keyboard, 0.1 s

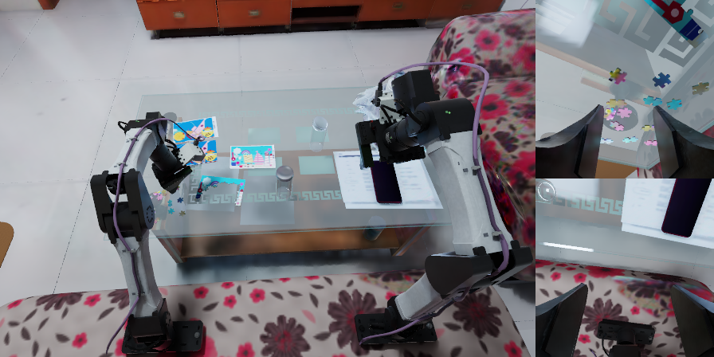R 264 592 445, -9 87 48, 98 0 18, 85. L -321 830 536, 17 98 6, 50 -3 -86, 51. Camera 879, -1 83 56, 100 1 0

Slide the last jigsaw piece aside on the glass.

L> a4 r4 s2 q7 z14
